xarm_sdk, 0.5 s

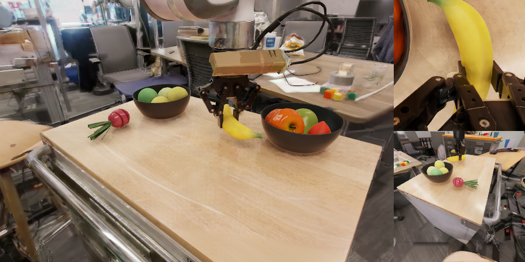R 641 -117 46, 1 1 -100, -77 64 0, 32. Camera 207 -385 292, 68 57 -47, 63 -78 -3
arm.set_servo_cartesian([641.2, -116.7, 45.7, -179.9, 0.7, -130.1])
arm.set_gripper_position(311)

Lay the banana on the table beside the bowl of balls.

arm.set_servo_cartesian([636.9, -103.5, 69.2, -180.0, -0.1, -133.2])
arm.set_gripper_position(4)
